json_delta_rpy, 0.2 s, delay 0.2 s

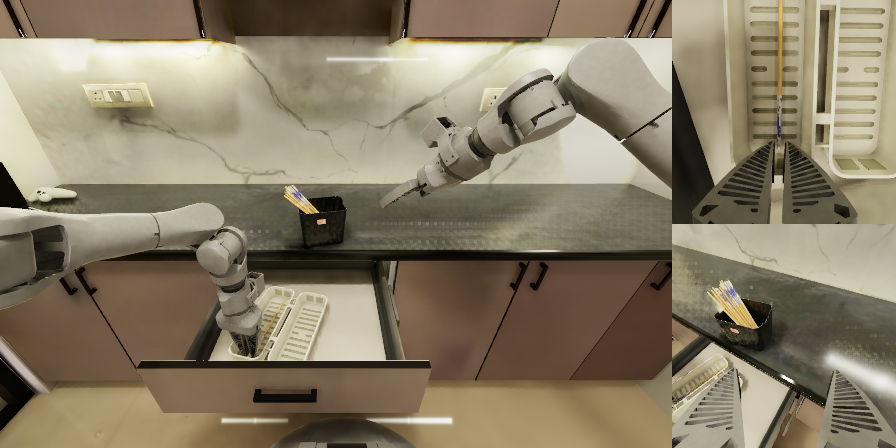R 510 -146 213, 61 34 -72, 49 -87 0, 119. L 331 254 -154, 0 0 -100, -25 -97 0, 12. Base. Camera -121 24 503, 86 0 -50, 1 -100 0

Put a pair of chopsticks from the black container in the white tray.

{"left": {"position": {"x": 20.5, "y": -8.3, "z": 24.8}, "rotation": {"roll": -5.5, "pitch": -6.9, "yaw": -2.8}}}
